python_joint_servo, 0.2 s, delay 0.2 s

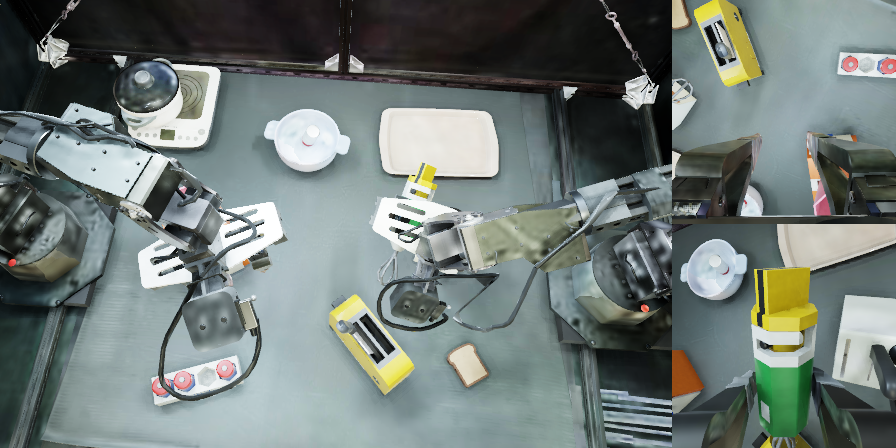R joints 15 -5 20 -33 73 -53, 22 -115 196, 48 21 -85, -13 -95 -30, 38. L joints -18 0 -5 3 84 50, -101 88 273, -1 -21 -98, -37 91 -19, 36. Camera -305 -25 877, 41 1 -91, 7 -100 2
right.servo_j([0.267, -0.093, 0.351, -0.569, 1.269, -0.919])
right.gripper.move(0.038)
left.servo_j([-0.311, -0.008, -0.095, 0.047, 1.462, 0.873])
left.gripper.move(0.036)

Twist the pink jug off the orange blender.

right.servo_j([0.058, -0.095, 0.382, -0.466, 1.211, -0.917])
right.gripper.move(0.000)
left.servo_j([-0.297, -0.033, -0.018, 0.065, 1.495, 0.843])
